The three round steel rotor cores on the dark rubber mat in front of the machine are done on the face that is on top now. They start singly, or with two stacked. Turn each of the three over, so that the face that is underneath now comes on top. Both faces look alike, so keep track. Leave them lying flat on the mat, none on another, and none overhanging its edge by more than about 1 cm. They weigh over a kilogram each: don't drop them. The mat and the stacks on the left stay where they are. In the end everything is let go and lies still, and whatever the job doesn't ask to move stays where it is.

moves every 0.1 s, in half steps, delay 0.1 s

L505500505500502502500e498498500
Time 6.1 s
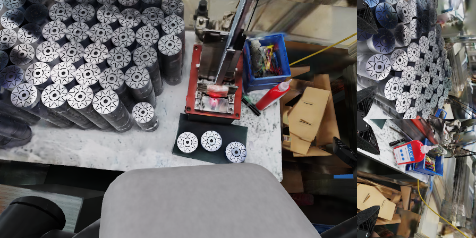C574 R626661287483560578598499522093e572654194 L374630306551558564579498439092e384625202

L518502517502506508500e495496503
L540504534505514513500e491492508
L564506550508522519500e486486511
L589510561511526522500e484482514
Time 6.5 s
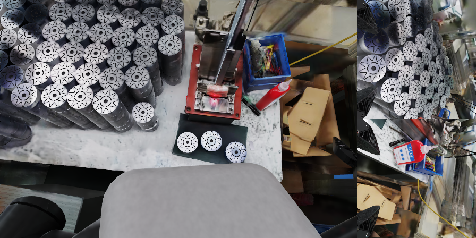C574 R626661287483560578598499522093e572654194 L383631314551560562572509431092e382623204

L618510565515532521500e481480516
L648510561518538519500e479478519
L672510549521540514500e480476521
L695508530522542508500e480474521
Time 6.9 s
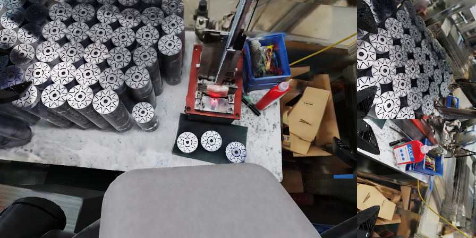C574 R626661287483560578598499522093e572654194 L409631326557557558554527420092e379619208

L712506506522542499500e480474523
L723500479520542490500e481474525
L723494451516540480500e483474524
L712484428513534473500e483474524
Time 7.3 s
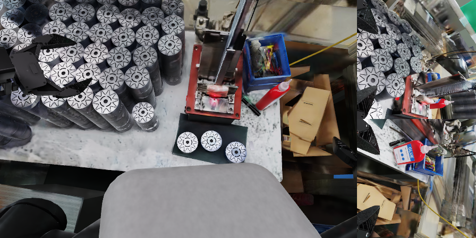C574 R626661287483560578598499522093e572654194 L453628325576543549534539414092e375614212

L692474410506530468500e485476524
L667466401499526465500e487478525
L639460403494520464500e489480523
L610460409491514467500e492482518
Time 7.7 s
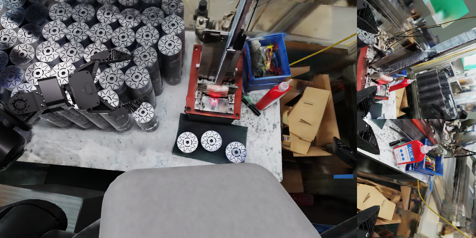C574 R626661287483560578598499522093e572654194 L487620308591520537529534410092e373610217

L583464421487510470500e493484516
L560468436487506476500e495486513
L541476452488504482500e496490509
L524484470494504489500e497494507
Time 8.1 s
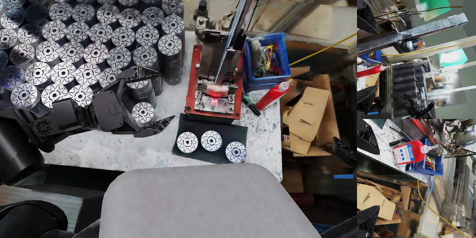C574 R626661287483560578598499522093e572654194 L500612295595505532530521407092e371607220

L510498488e498498502
L503500495
L502500498
L500500500
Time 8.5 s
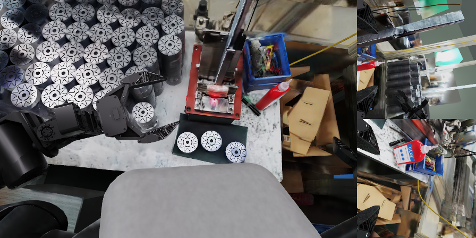C574 R626661287483560578598499522093e574653194 L501612294595504531529520406092e371607220

hold
R500500500497498495500e507498494
R502500500488492480500e525492482
R500500500475482460500e548482467
R494502499467470442500e566470455
R479506498461460431500e579458447
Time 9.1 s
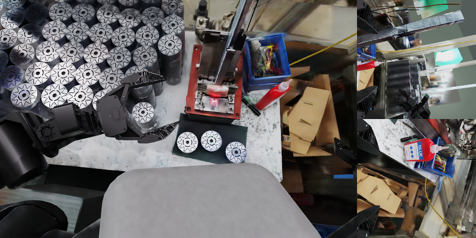C574 R627660286493574566591477534093e582649189 L501612294595504531530520406092e371607220

R464514495458452427500e587444447
R445520493458444427500e590432450
R431530484460440429500e587424455
R419538474462438438500e578422465
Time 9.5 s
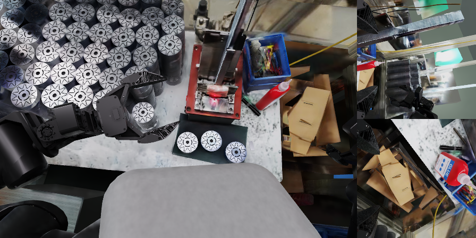C574 R619663285519587545551452571093e598637180 L501612294595504531529520406092e371607220

R412544463467440450500e567426478
R422540459473446461500e554434484
R434534461478458472500e540448494
R460522474486476484500e524468499
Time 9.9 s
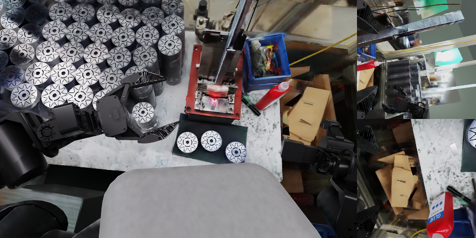C574 R605670278531587537506459591093e610625175 L501612294595504531529520406092e371607220

R481512488495490495500e510488500
R495504497
hold
hold
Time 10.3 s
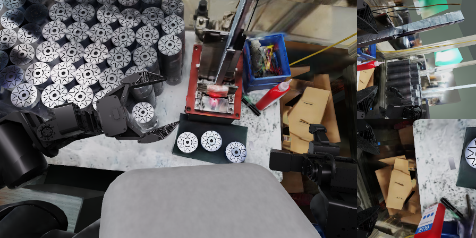C574 R602671277532587537502461592093e612623176 L501612294595504531529520406092e371607220

hold
R492504502498498502500e503500503
R473518506495494507500e503506514
R448534515490488512500e502514530
R425546520485480517500e501522545
R407550522484476520500e504522556
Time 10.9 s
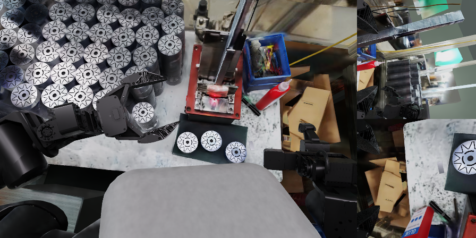C574 R592678279521592532496468595093e612625182 L501612294595504531529520406092e371607220

R394552520482472520500e504520567
R387552516479466519500e504516575
R393546508479466517500e507510580
R404540500476466513500e507502582
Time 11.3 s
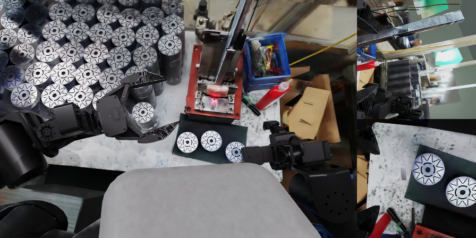C574 R569689281501598520479481596093e613628195 L501612294595504531529520406092e371607220

R419536493475466509500e507496580
R436530489479470507500e507490572
R454524485482474504500e505484564
R472518485484480499500e505484552
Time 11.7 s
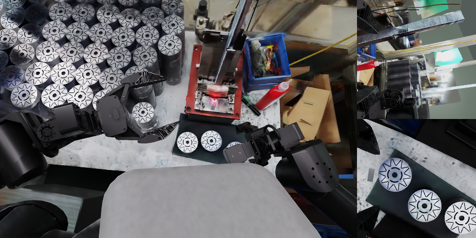C574 R554696277492600502459494591093e614627209 L501612294595504531529520406092e371607220

R485512489487486499500e502486540
R491506496494490499500e501490524
Re500496510
hold
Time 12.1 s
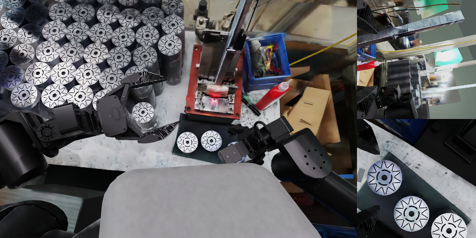C574 R553697276493600496453500588093e615625215 L501612294595504531529520406092e371607220

hold
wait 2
R500512498
R499522496
R500528492
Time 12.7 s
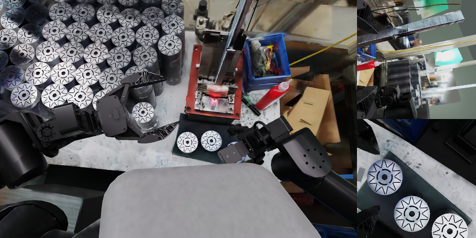C574 R553699276493600496453500588093e615625215 L501612294595504531529520406092e371607220

R498528490
R498528492 L507506494
R497528495e499500506 L512514491503502497500
R495530497e498500509 L516518488503506497500e496488529
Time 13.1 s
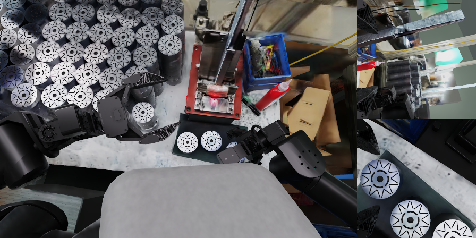C574 R552705274492600496453500588093e614626214 L503613293595503530529521407092e371606222

R500528498 L514526491502506498500e495486534
R500524498 L516526490503506497500
R498522498 L516526490
R497516497498500500465 L516524488502504498500
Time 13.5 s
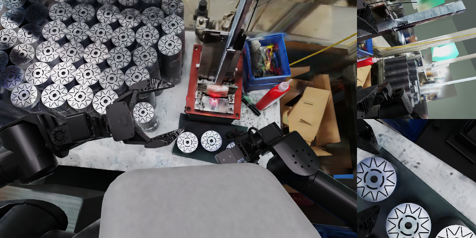C574 R552710274493600496453500588093e614626215 L506618291596501527526523406092e371606228

R497508497498500500465 L516520488503506497500
R498502498500500500470 L515524493503504497500
R496502501500500500484 L516520490503504497500
R496502501500500500483 L516520490503504495500
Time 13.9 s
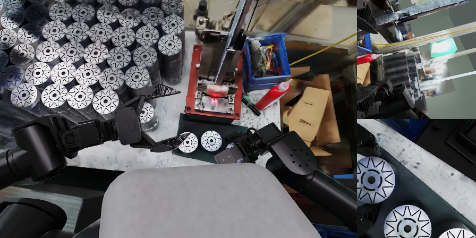C574 R552711274493600495453501588075e614626215 L509622288597498523522526406092e373610230

R496502501500500502483 L516518490503506495500
R496490501 L516520490501504496500
R496478501 L517518492503504497500
R494468499496504511490 L516518490503504497500
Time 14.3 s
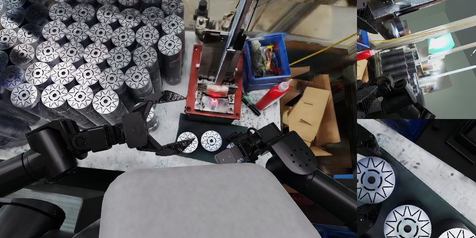C574 R552710273493600494453502588075e614626215 L513626286598496519519528406092e377618228

R493462508494508520490 L517518492503504495500
R499462513492510522490 L516518490503504495500
R500464510491512524490 L517518492503504495500
R500466508489512525490 L516518490503504495500
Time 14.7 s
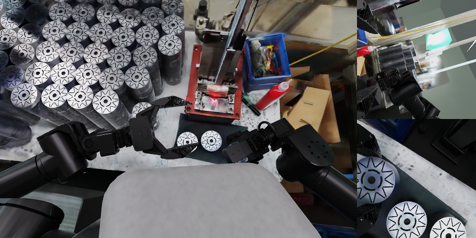C574 R550703272474595486459502591075e617622213 L516631284599492515516531406092e381626227

R500466508491512524490 L517520492503504497500
R498466509491510524490 L519520492503506497500
R499466506490510522490 L519518492503504495500
R497466507489512525490 L517518492503504495500
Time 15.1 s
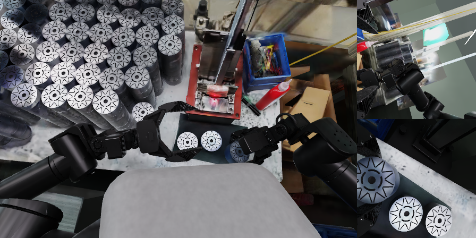C574 R550698272459589481465504594075e619620211 L519634282599490511514534407092e385631227

R497466505489510525490 L516518490503504497500
R497466505491510524490 L517518492503504497500
R495464505489510525490 L518518490503506495500
R495464503489512525490 L518520490503504495500
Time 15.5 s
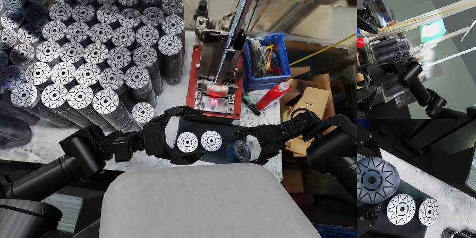C574 R549692271442578476471507595075e620618210 L523638280599488507511536407092e390635226

R495466505489512527490 L519520492503504497500
R494464501489510527490 L518518490502504498500
R495466503489510525490 L519516492503504495500
R490462502489510527490 L518518490503506495500
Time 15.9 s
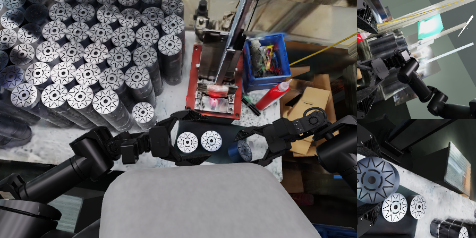C574 R548686271427564475477512597075e620619208 L526642277599485503508539408092e395640226

R490464502489510527490 L519520492503504497500
R490462502489510527490 L519518492503504497500
R490462502489510527490 L518516490503506497500
R490462502491510526490 L519518492503504497500
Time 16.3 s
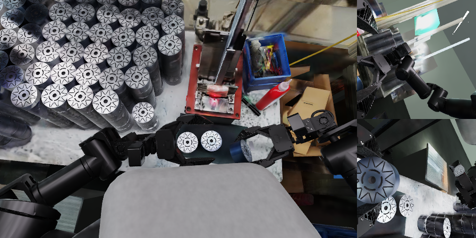C574 R547680270415547476482518597075e619620207 L530646275599484499505541409092e400644227

R490462502491510526490 L521518492503504495500
R490462502490510529490 L520518490503506495500
R490462502490510529490 L521518492503504497500
R490462502489510527490 L521516492503504497500
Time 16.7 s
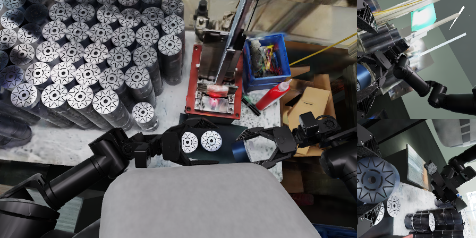C574 R545674270407529479486523596075e618622205 L533650273598482495503544410092e405647228

R492462502489510527490 L520514490503504497500
R495472503495506517490 L513508495
R494474501497506515490e502498498 L511508496502502498500
R493468504496508519490e502498498 L513510495503504497500
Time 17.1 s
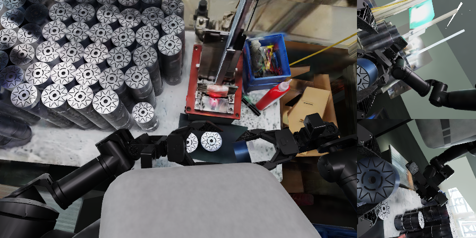C574 R544670270403515483488528595075e617624203 L536652271598480492502546411092e409649229

R496474499494506518490 L515510495
R496476499494504518490 L513506495502502498500
R494472499495506517490 L513506493502504498500
R494474501495506515490 L513508495
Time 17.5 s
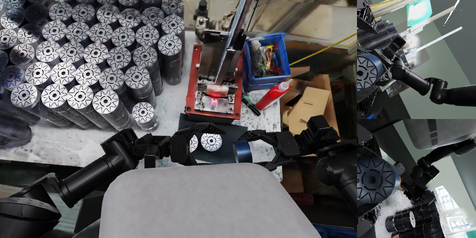C574 R544667269401503487489532594075e617624202 L539655270597480489500547412092e412650230

R496474501497504515490 L512506498502502498500
R497474503499504513490 L511504496
R497476503499504513490 L512504498502502498500
R497476503499504513490 L509502496
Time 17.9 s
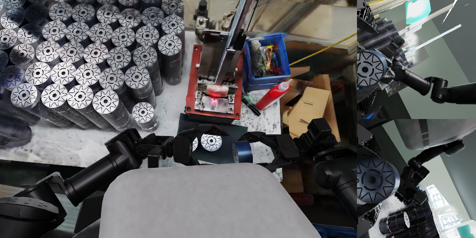C574 R543664269401496490490535593075e616625201 L541656269597479487499548413092e415651231

R497478503499504513490 L510502498
R497480503498504511490 L507502496502502498500
R497478505500502510490e503496503 L508502498
R497480505502502508490e503494505 L506502501
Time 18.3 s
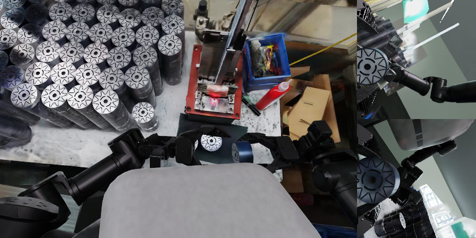C574 R542662268401489493490537592075e616625200 L542657269597478486499549413092e417652231

R499482504501502506490 L508498498
R498480502500502508490 L508498498
R498480500498502511490 L510500498502502498500
R496480501498502511490 L510502498
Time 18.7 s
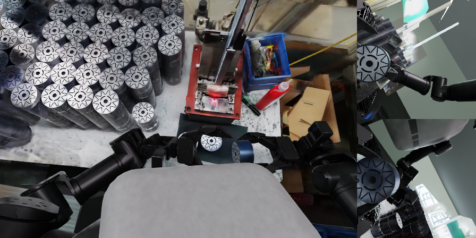C574 R543661269401486495490539592075e616625200 L543657268596478485498550413092e418653232

R496480501498502511490 L510500498
R496480501498504511490 L508498498
R496480501500504510490 L508498498502502500500
R496480501502502508490 L508500500
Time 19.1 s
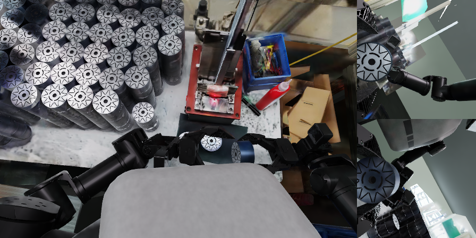C574 R542660268402481498490541591075e616625199 L544657268596478484497551414092e420653232

R497482503503500505490 L504498501
R499484504
R499484504
R499484504
R499484506
R499486506
R499486506
R501486504
R501486504
R501486504
R501486504
R501486504
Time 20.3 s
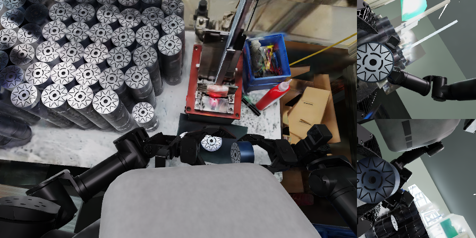C574 R542659268402480498490541591075e616625198 L545657268596478484497551414092e420653233

R499488504
R498492502
R498494502
R500496502
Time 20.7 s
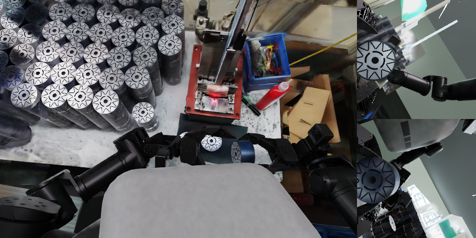C574 R542658268402479498489540591075e616625199 L545657268596478484497551414092e420653233

R500496502
R500496502
R500496502
R500496502
R500496502
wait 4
L508502500
L517506503
L521508504
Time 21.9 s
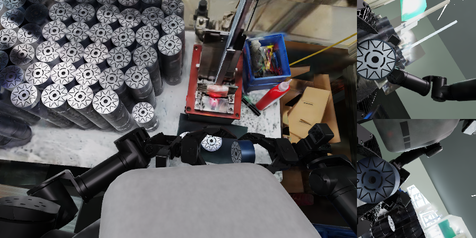C574 R542657269402479498489540591075e616625199 L547657268596477483497551414092e422654233

L519506504
L521506504
L521506504
L513506505498498500465
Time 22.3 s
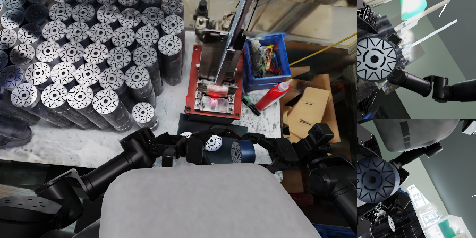C574 R542657269402479498489540591075e616625199 L551658268596477483497551414090e425654234

L507504505498498500465
L503504503500500500470
L500504502500500502485
L500504500500500502485
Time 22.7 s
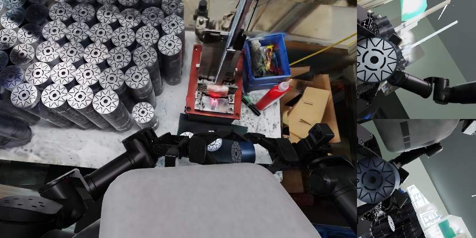C574 R542657269402479498489540591075e616625199 L551658268596476484498551414074e426655234

L500506500500500502485
R500506498500500500518 L500502502
R499512496500500500518 L503496503
R501516494498500500515 L501488506
